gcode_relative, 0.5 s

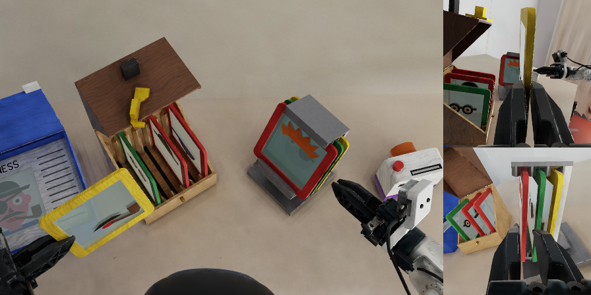R 322 -161 120, 67 74 -5, 66 -62 -42, 13. L 188 200 207, 60 -78 18, -80 -57 17, 5. Camera -3 -3 859, 45 3 -89, 7 -100 1

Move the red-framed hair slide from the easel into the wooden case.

T1 G91 G1 X20.1 Y19.9 Z-0.1 A0.2 B-0.2 C0.0 S11.6
T2 G91 G1 X0.0 Y0.0 Z0.0 A0.0 B0.0 C0.0 S0.0
